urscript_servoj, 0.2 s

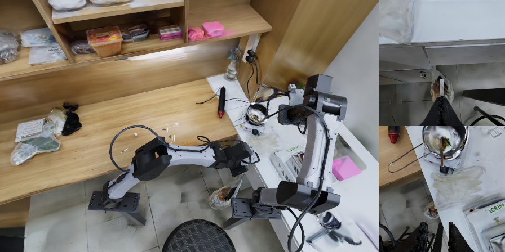R joints -14 77 99 -85 -7 -11, 271 -355 322, 47 1 -89, -2 -100 -3, 20. L joints -73 130 101 -21 -1 -1, 170 -255 81, 19 -61 -77, -96 -29 0, 2. Camera -176 -2 917, 55 0 -84, 4 -100 3
servoj([-0.2501, 1.3395, 1.7276, -1.4874, -0.1208, -0.1982]) # right
rq_move(201) # right
servoj([-1.2807, 2.2702, 1.7696, -0.3729, -0.0169, -0.0097]) # left
rq_move(250) # left

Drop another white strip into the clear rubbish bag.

servoj([-1.2802, 2.2704, 1.7716, -0.3767, -0.0074, -0.0085]) # left
rq_move(255) # left
